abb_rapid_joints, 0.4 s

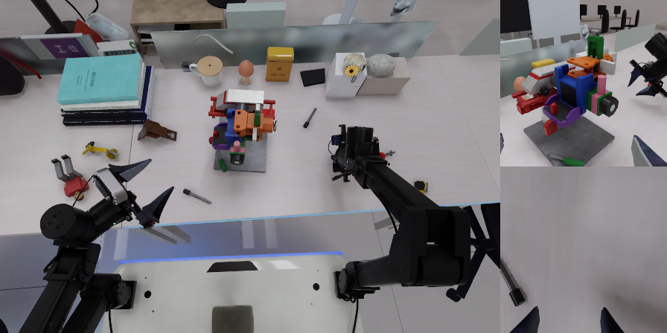R joints -1 93 48 -7 0 82, 397 -329 49, 60 -5 -80, -80 -10 -60, 43. L joints -2 38 18 21 46 -1, 244 162 250, 64 -77 0, -77 -64 -1, 86. Camera 32 -29 793, 39 -3 -92, -4 -100 1
T_ROB_R: MoveAbsJ [-0.8,92.7,48.1,-7.2,0.4,82.0], vmax, fine, tool0;
T_ROB_R: g_MoveTo 42.6;
T_ROB_L: MoveAbsJ [-2.4,37.8,18.1,21.2,45.7,-0.7], vmax, fine, tool0;
T_ROB_L: g_MoveTo 86.0;

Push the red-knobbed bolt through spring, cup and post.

T_ROB_R: MoveAbsJ [0.2,91.6,43.5,-3.1,21.0,78.6], vmax, fine, tool0;
T_ROB_R: g_MoveTo 43.0;
T_ROB_L: g_MoveTo 86.4;
